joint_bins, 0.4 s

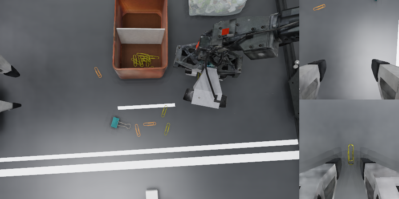R joints -16 13 32 -1 47 -91, 81 -147 23, 0 0 -100, 23 97 0, 23. L joints 7 -51 57 -3 53 3, 18 257 184, 3 -51 -86, -100 -8 1, 56. Camera -130 6 714, 21 -2 -98, -6 -100 1

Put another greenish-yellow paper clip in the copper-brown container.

130 134 131 126 118 130 103 128 128 128 128 128 128 255
